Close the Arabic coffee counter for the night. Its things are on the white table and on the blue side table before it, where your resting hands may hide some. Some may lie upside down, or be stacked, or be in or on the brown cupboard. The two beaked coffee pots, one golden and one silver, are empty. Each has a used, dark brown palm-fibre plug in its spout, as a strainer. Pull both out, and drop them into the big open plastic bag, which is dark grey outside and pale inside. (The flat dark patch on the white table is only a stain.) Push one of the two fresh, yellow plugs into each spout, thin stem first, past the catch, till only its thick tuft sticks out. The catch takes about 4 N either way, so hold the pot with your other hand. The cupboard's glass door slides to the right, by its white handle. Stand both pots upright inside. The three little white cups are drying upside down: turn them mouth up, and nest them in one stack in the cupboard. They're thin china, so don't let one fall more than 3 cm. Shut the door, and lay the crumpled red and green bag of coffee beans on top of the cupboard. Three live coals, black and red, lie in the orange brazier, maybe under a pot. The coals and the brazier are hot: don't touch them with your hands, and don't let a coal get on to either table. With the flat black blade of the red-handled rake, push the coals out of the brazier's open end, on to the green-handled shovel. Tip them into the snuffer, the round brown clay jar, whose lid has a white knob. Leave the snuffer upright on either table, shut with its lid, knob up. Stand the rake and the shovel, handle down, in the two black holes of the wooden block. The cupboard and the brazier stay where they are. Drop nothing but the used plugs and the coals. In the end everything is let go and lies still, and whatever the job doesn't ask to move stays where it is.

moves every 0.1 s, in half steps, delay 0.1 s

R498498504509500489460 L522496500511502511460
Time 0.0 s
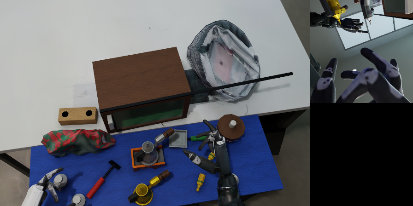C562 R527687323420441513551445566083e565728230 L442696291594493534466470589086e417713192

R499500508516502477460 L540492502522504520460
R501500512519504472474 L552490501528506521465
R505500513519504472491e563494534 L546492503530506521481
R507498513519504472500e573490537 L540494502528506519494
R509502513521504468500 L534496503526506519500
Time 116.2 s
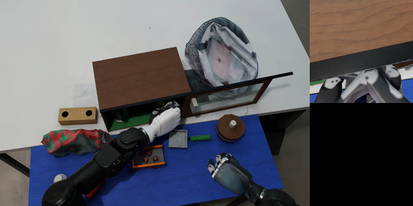C562 R551723315474592531406469515035e626699241 L511718363499575566600502500031e442691280

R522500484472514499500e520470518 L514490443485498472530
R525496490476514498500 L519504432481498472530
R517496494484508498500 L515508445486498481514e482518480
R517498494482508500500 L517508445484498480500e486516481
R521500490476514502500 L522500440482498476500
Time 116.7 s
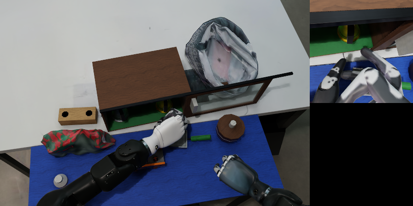C562 R555724311477597510409474532035e630694244 L515715351514581556598482503057e438696275

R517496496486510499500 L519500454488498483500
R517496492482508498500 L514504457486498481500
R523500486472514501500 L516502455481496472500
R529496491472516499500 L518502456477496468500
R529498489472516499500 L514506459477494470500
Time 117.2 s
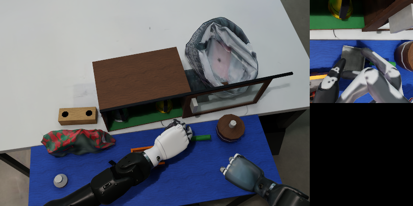C562 R561725307476597490414483548035e631690246 L519715340528585545593464508057e436701270

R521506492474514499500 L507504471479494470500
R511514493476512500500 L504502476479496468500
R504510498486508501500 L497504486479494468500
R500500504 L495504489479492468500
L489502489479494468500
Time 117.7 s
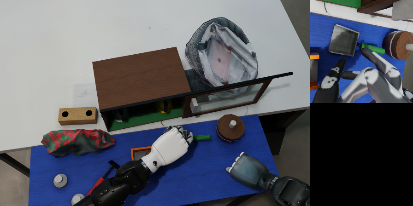C562 R564727304474593475419494559035e632688249 L521715334549582531580444521058e437708263

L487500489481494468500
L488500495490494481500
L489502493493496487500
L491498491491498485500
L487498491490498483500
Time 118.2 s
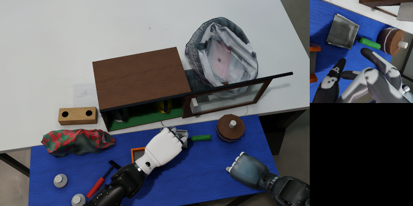C562 R564726305474593475419494559035e632688249 L519715332563574524568433531058e438712258

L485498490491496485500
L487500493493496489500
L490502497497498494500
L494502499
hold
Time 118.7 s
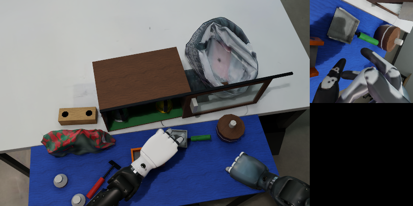C562 R564726305474593475419494559035e632688249 L517714330569569521561429535058e437714255

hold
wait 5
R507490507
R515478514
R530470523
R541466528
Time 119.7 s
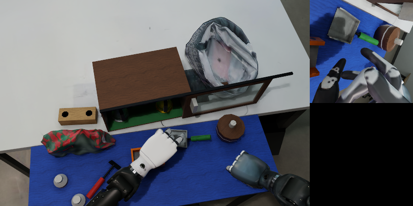C562 R565725305473592473420494559035e633686250 L517714330569569521560429535058e437714254

R538474526504500496500
R526482519504500496500
R517488512
R515488510
R513488509
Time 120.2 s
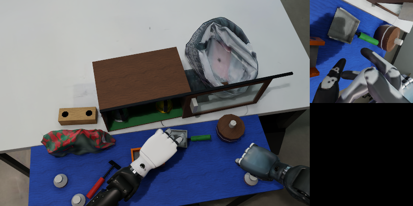C562 R571721309474593474419494559035e636680250 L517714330569569521560429535058e437714254

R513490509
R509492509
R505494507
R502494502
R502496502
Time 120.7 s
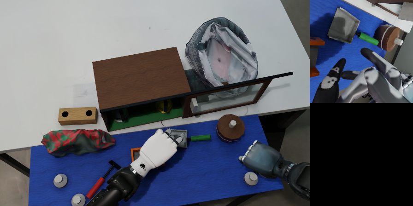C562 R573719311474593474420494559035e637679250 L517714330569569521560429535058e437714254

R500496502
hold
hold
R517518488
R535538475
R544554466
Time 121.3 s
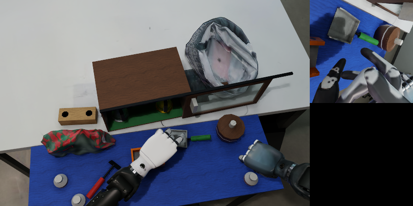C562 R574719311473593477419491558035e637678249 L517714330569569521560429535058e437714254

R540556464494502497500
R521550472
R506548477494502497500
R495536485e498508496
R491528489e498504500
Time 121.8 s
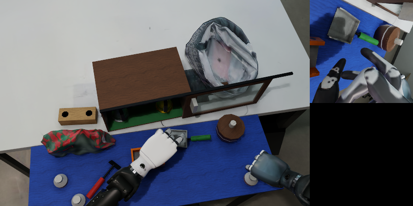C562 R580729306474593475419493558035e639679241 L517714330569569521560429535058e437714254

R498512498500500500473
R500502502502502500473
R500502500500502500489
R500502500500500500493
R500502500500500500493
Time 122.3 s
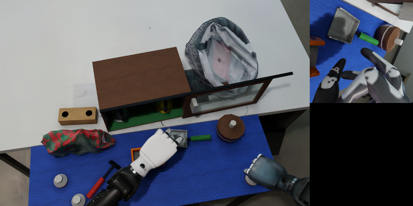C562 R579732305474593474419494559021e639679241 L517714330569569521560429535058e437714254

R498502500500500500493
R498488502
R500474502
R502460502
R506456505
R506472505
R506488505
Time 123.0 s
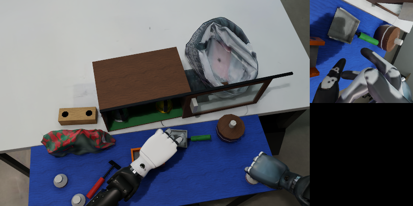C562 R578726305473593474419493559021e640676242 L517714330569569521560429535058e437714254

R504496500
hold
hold
hold
hold
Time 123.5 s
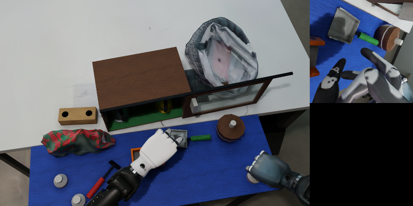C562 R579725305474593474419494559021e640676243 L517714330569569521560429535058e437714254

hold
R472502503
R441504504
R443500504
R433496507503496506490
R429500511
R421498510502496504490
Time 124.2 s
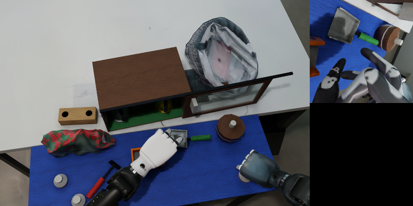C562 R571726306476594474420496560021e636682248 L517714330569569521560429535058e437714254

R420494512503496506490
R429494511503498506490
R435496508501496506490
R445496507
R461496506
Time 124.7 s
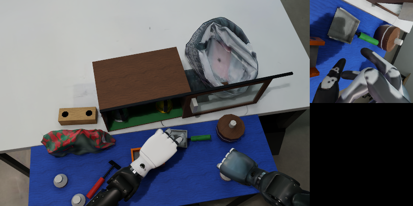C562 R556726308475593474420495559021e626691257 L517714330569569521560429535058e437714254

R468498503
R474500501
R474500501
R476500502
R478500502
